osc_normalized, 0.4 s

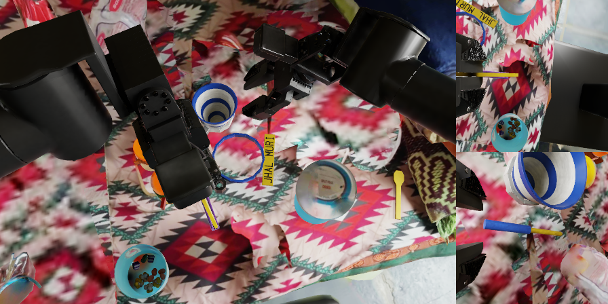R 551 -128 90, 20 57 -79, 96 -29 3, 43. L 334 13 264, -26 -12 -96, -19 98 -7, 5. Camera 158 6 865, 34 -8 -94, -23 -97 0

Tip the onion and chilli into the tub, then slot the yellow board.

[-0.004, 0.009, -0.063, 0.018, 0.012, -0.050, -0.02, 0.010, -0.025, -0.021, 0.046, -0.014, -0.031, 1.00]
